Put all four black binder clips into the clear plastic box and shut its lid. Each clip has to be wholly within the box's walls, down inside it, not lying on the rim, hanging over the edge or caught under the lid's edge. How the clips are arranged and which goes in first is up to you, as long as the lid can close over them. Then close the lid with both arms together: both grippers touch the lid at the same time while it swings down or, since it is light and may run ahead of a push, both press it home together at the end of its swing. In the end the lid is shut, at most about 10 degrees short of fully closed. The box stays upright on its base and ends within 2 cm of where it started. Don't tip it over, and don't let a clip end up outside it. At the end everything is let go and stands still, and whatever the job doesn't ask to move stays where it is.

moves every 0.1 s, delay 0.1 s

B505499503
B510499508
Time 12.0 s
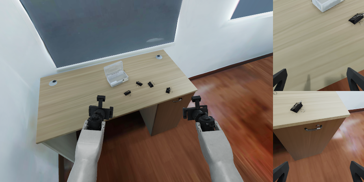C551 R589681362506559580599485503089e583654211 L451682364494560580599513497089e456654212 E500551

B514498512
B518497514
B520497515
B520496515
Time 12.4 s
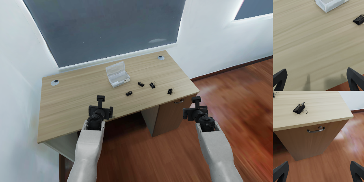C550 R585678367506560580599485504089e581649215 L447678368494560580599513498089e453650216 E500551

B521496515
B520496514
B520496514
B520496514
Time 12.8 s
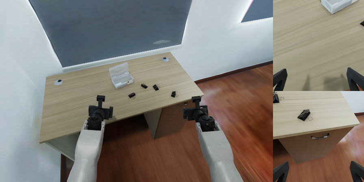C551 R583678365505560580599485505089e579650213 L445679365493560580599513499089e452651213 E500551

B520496515
B520496515
B521496515
B521496515
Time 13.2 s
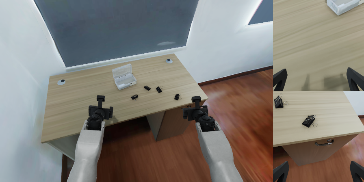C550 R583680366505560580599485505089e579652214 L445681367493560580599513499089e452652215 E500551

B521496515
B520496514
B520496514
B520496514
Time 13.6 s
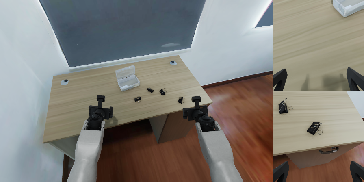C550 R586678370505560580599485504089e581650218 L448678371493560580599513498089e454650219 E500551

B520496515
B520496515
B520496515
B520496515
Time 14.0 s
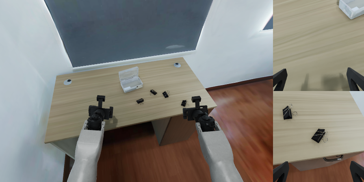C551 R587675364505560580599485505089e583647211 L449676364493560580599513499089e456647212 E500551

B520496515
B520496514
B520496514
B520496514
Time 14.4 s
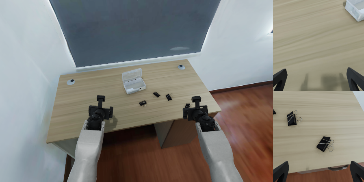C550 R578677367506560580599485504089e574649214 L440678368494560580599513498089e446650215 E500551

B520497514
B520497515
B520497515
B520497515
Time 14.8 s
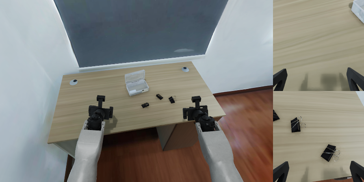C551 R583675369504560580599485506089e581647217 L445676368492560580599513500089e454647216 E500551

B520498515
B521498515
B521498514
B521498514
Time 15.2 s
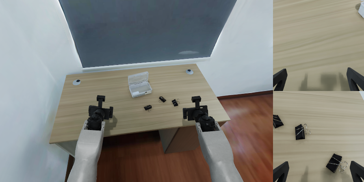C551 R583679365505560580599485505089e579651213 L445679365493560580599513499089e451651213 E500551

B521498514
B521499515
B520499515
B520499515
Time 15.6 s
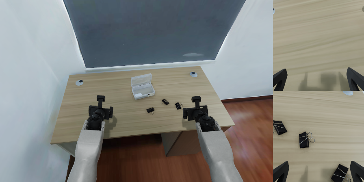C551 R584682367505560580599485505089e581654215 L446682367493560580599513499089e454654215 E500551

B520499514
B521498514
B521498514
B521498515
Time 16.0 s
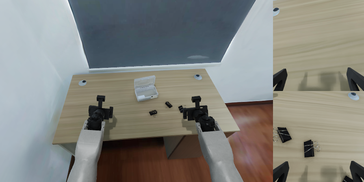C550 R583679367505560580599485505089e580651215 L445679367493560580599513499089e453651215 E500551

B521498515
B521499515
B521499515
B521499514
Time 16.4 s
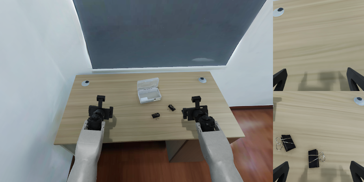C551 R587680365506560580599485503089e582652213 L449680367494560580599513497089e454652215 E500551

B520498514
B520498514
B520498515
B521498515
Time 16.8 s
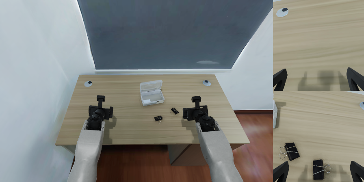C550 R586679368504560580599485506089e584651216 L448680367492560580599513500089e456651215 E500551

B521498515
B521498515
B521498515
B521499515
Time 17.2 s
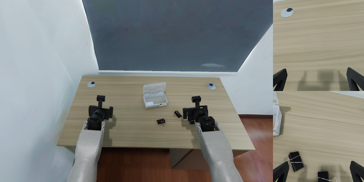C551 R586678366506560580599485504089e582650214 L448679367494560580599513498089e454650215 E500551

B521499514
B521499514
B521498514
B516498510
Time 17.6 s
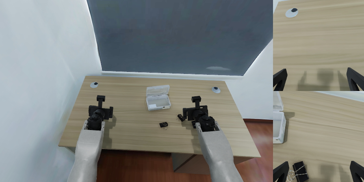C550 R582681367505560580599485505089e579653214 L444681367493560580599513499089e451653214 E500551

B511499506
B506500502
hold
hold
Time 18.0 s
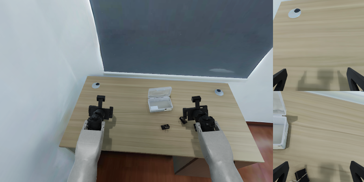C550 R586676367506560580599485503089e580648215 L448677369494560580599513497089e453649217 E500551

hold
R505500494499499499477
R510501488498497498477
R520502479496495495488
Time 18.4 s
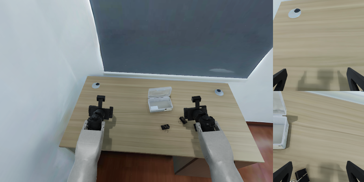C550 R586676366505560580599485505064e583648213 L448677369494560580599513497089e453649217 E500551

R528505473494493493500
R529505472494493493500
R530504472494493493500
R528503471494493494500
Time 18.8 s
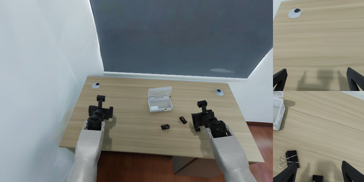C550 R596677356502566575596478516065e596645206 L448677369494560580599513497089e453649217 E500551

R529503470494493494500
R521503480496495495500
R520503480495494496500
R520503476493492497500
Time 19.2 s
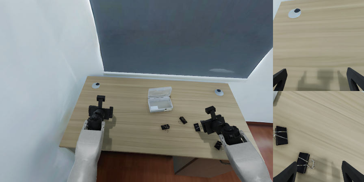C550 R604678347500571571593474525065e610639199 L448677369494560580599513497089e453649217 E500551

R525502473493492496500
R532503471490492496500
R527504470487490498500
R521503479490492498500
